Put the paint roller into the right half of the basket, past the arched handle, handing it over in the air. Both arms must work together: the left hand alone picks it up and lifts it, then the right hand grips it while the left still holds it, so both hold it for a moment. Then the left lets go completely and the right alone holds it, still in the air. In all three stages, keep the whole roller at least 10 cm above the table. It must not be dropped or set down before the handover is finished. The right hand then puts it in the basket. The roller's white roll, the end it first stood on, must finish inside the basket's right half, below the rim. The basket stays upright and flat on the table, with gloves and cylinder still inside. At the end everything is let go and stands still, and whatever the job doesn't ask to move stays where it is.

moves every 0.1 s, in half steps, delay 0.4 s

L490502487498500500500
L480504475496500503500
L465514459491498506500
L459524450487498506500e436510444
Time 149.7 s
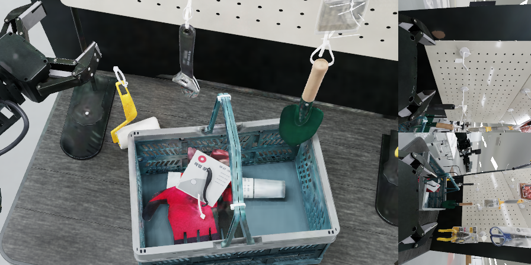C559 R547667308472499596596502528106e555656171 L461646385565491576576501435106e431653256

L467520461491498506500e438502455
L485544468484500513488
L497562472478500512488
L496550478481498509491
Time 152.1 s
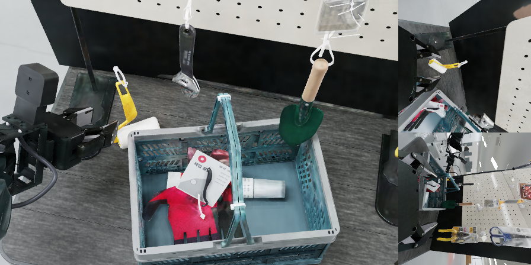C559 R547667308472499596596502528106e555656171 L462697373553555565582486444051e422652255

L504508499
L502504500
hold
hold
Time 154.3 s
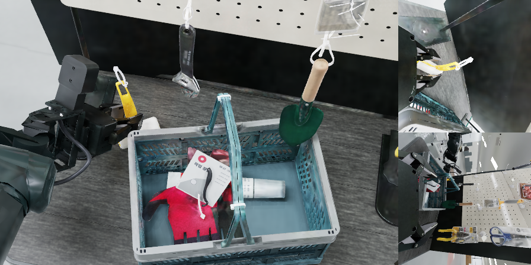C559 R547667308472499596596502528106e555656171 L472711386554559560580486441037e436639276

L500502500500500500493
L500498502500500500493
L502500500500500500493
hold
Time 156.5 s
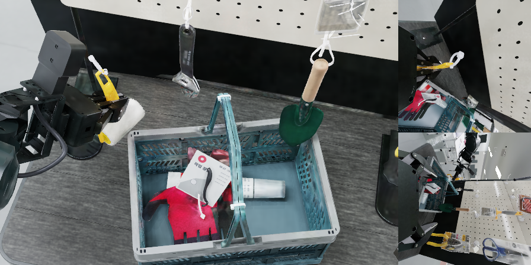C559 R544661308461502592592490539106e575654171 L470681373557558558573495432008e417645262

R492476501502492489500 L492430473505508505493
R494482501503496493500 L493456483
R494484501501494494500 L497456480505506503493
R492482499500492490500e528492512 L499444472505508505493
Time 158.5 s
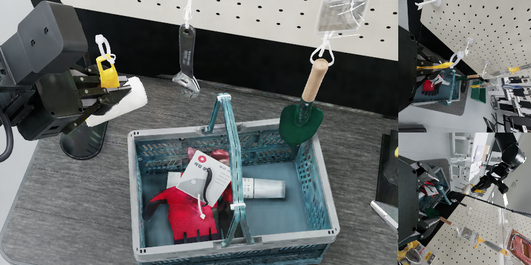C559 R536643307439516578568459561089e595648183 L481634344565560547533533412008e394628263

R484466499504486485491 L557514466517530519493
R484466501503486483486 L558512468517530517493
R486464498503486483490 L557514466515528518493
R488468500504488485487 L556514471517526517493
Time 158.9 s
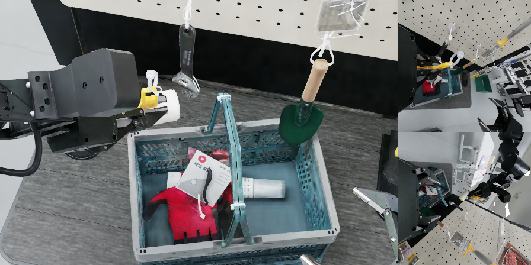C559 R533636307434522572556451567077e601646191 L492635337566563541510548413008e394623267

R490476500502490489492 L550512472515526516493
R492482499501494492495 L537508478510518511493
R494486499501496494494 L527506490508512509493
R493488497501496496495 L523508490508512509493
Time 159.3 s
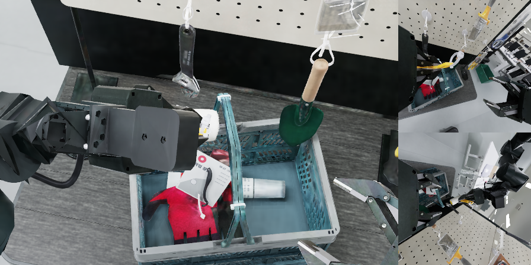C559 R530630307431529566544444570061e605643198 L504637331565566537486558420008e397621272

R496492499501496496500 L519508493505510507493
R496494499 L515508493503508506493
R496496501500496498500 L512504496505506505493
L506504499
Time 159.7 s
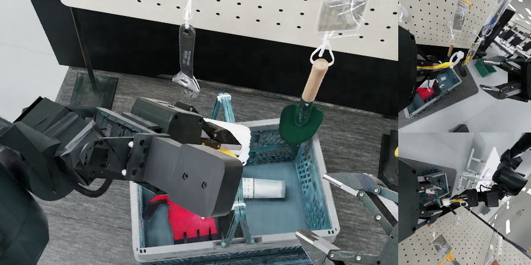C559 R529627307430532564539442572053e607641203 L511638327565568534472563427008e400619275

R500496500500498498500 L508504499503504504493
R498496498 L510504498503506504493
R498496500501498496500 L510504498503506504493
R498496498 L506504499
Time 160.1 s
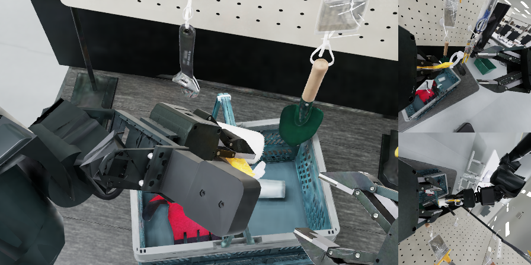C559 R528626307429532562537441572052e608640205 L514639325564569532467564430008e402619277

L502504502
L499502504
L497502505
L497502505
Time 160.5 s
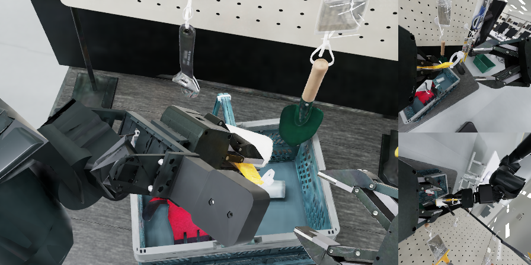C559 R528625307429533562535440572052e608640206 L516639324565570531463564433008e403618278

L497502505
L497502505
hold
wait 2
R489506508
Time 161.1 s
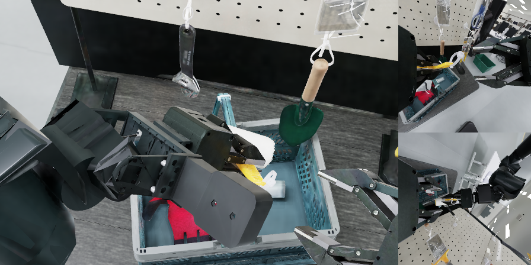C559 R528625306429534562535440572052e608640206 L516640324564570531463564433008e403618278

R480510515
R468514526500498498495
R464514530500498498495
R473510521
R479508518
R481508519
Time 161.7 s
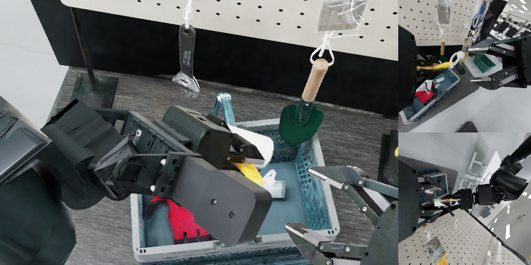C559 R525627309429535561533440573051e607641210 L516640324564570531463564433008e403618278

R481508517500500498500
R484506515
R486504510
R489506510
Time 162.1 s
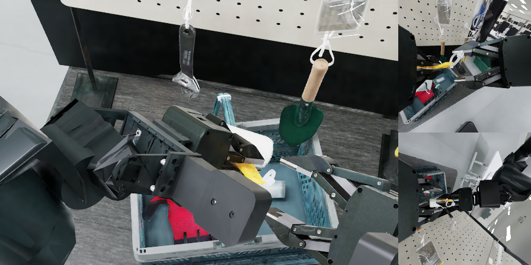C559 R520629313429535561533440573048e604642216 L516640324564570531463564433008e403618278

R489504510
R489504510
R489504510
R493502507500498500460
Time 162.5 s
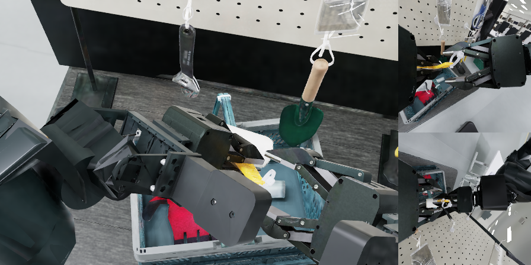C559 R517631315429536560532440573048e602642219 L516640324564570531463564433008e403618278

R497498505500498500460
R498498502500500500464
R498500500500500500483
R498500498500500502495
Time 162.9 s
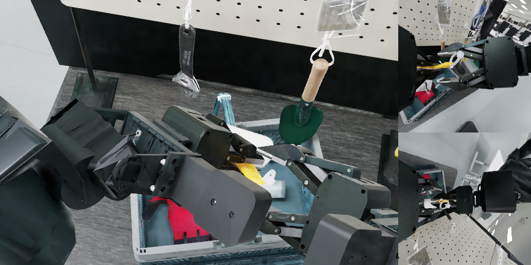C559 R515632317429536560531440573035e601643221 L516640324564570531463564433008e403618278

R498500498500500502495
R498500498500500500495
hold
hold
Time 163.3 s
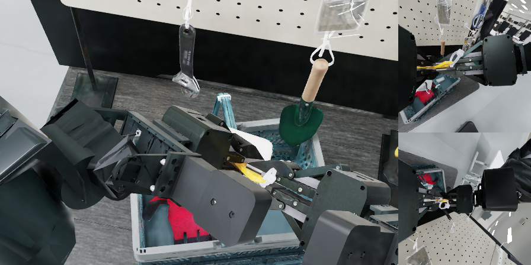C559 R515631317429536560531439573005e601643221 L516640324564570531462564433008e403618278

hold
hold
L502500500500500502531
L502500500500500502531
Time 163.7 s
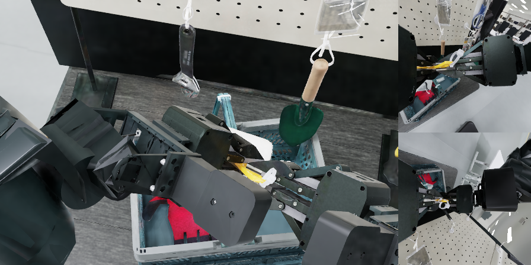C559 R515631317429536561531439573005e601643221 L516640324564570531462564433008e403618278

L502500498500500500524
R503498504 L500504498500500500507
R503500504 L500504498
hold
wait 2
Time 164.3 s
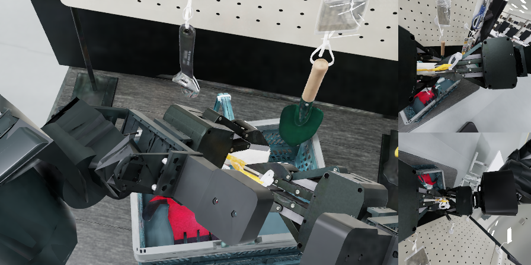C559 R515631317429536560531439573005e601643221 L516640324564570532463564433038e403618278

L489486492
L478474487
R507498505496502503495 L465458483500500500511
R513498508495504505495 L456448479500500500511
R513500508495504505495 L461452484502500500508
R520504511489508508495 L461452484502500500510
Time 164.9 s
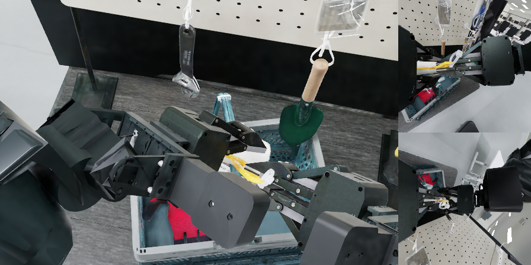C559 R515632317429536560531440573005e601643221 L514638323564570531462564433038e401617277

R527504518484512511495 L458450479500500500508
R525502516486510510495 L465456485502500498505
R532500521482512513495 L472466488502500498505
R543502527476516516495 L474470488
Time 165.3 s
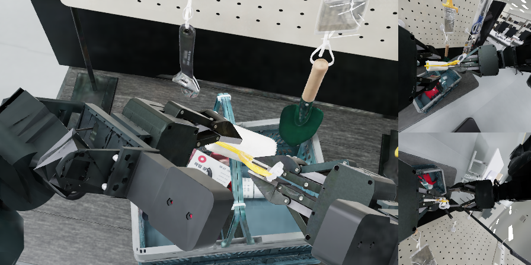C559 R518631319430536561536445575005e600643222 L505629319563571531462563433052e395612274

R546502531477518518495 L485480492
R543502529477518518495 L496492499
R539514526475516518495
R535520527477516518495
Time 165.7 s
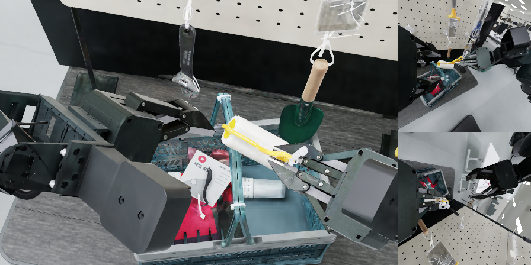C559 R525632323432539562548460578005e597645223 L499621316564570531462564433059e390609271

R526534522475518518495
R521540519475518518495
R514554514475518518495
R510560511476516516495
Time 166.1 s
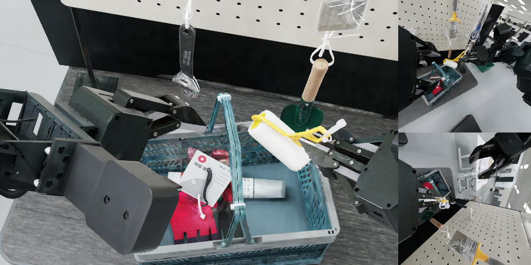C559 R533635329434541563562481576005e592647226 L498621316564570531463564433060e388608270

R503544504484510511495
R500534502489508508495
R498534500489506508495
R498536498489506508495
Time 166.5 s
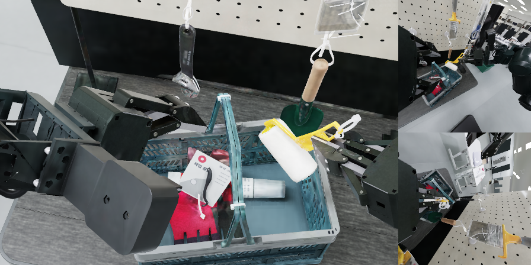C559 R536644332437544564572502569005e586651227 L498620316564570531462564433060e388608270

R500528500493506505495
R500522498493504505495
R500514498494502503495
R500514500496502503495e510498496
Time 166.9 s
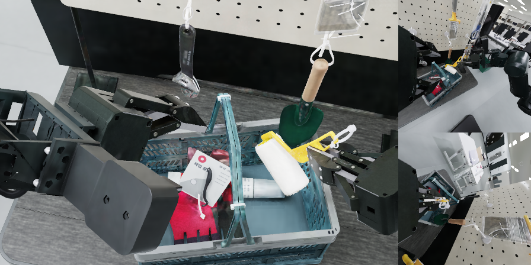C559 R536651333438545564575511565005e582653226 L498620316564570531462564433060e388608270

R498516500494502503495e510498496
R502520500494504503495
R498518498494502503495
R498512498
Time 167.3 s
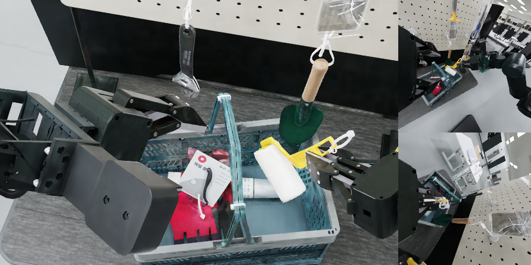C559 R535653333438545564576515563005e580654225 L498620316564570531462564433060e388608270

R500506498
hold
hold
hold
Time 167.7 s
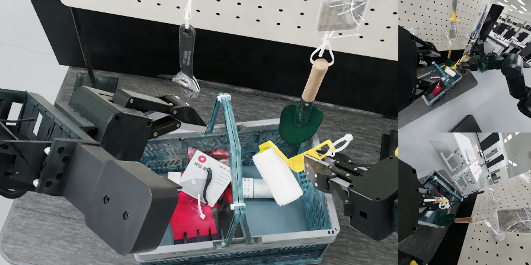C559 R536657333439546564577518561005e580654225 L498620316564570531462564433060e388608270

R496516501496500499495
R494532503491502495495
R491552508487504492495
R488564512482504489495
R491546508487502492495e505490519
R491544508489502492495e506488521
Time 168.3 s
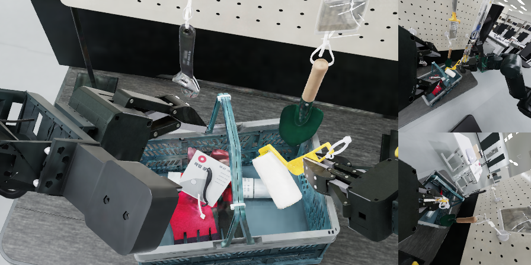C559 R536660333440549563578519560005e580654226 L498620316564570531462564433060e388608270

R498562512484504488495
R489564510482502491495
R489560510482502491495
R492564511482502489495
